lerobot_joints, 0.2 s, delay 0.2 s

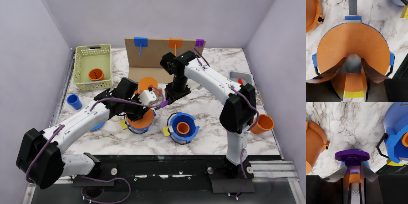R joints 36 116 108 -82 1 103, 297 -43 143, -2 -2 -100, -91 -40 2, 18. L joints -35 76 53 -33 18 25, 235 98 127, 25 -55 -80, -91 -42 0, 26. Camera -109 44 852, 49 -1 -87, -1 -100 0
{"right_j1.pos": 36.3, "right_j2.pos": 116.4, "right_j3.pos": 107.5, "right_j4.pos": -82.0, "right_j5.pos": 0.9, "right_j6.pos": 102.6, "right_grip.pos": 20, "left_j1.pos": -35.5, "left_j2.pos": 76.5, "left_j3.pos": 53.1, "left_j4.pos": -33.2, "left_j5.pos": 18.3, "left_j6.pos": 24.8, "left_grip.pos": 29}

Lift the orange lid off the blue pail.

{"right_j1.pos": 36.8, "right_j2.pos": 115.9, "right_j3.pos": 106.2, "right_j4.pos": -80.5, "right_j5.pos": 0.2, "right_j6.pos": 103.1, "right_grip.pos": 0, "left_j1.pos": -35.5, "left_j2.pos": 76.5, "left_j3.pos": 53.1, "left_j4.pos": -33.2, "left_j5.pos": 18.3, "left_j6.pos": 24.8, "left_grip.pos": 0}
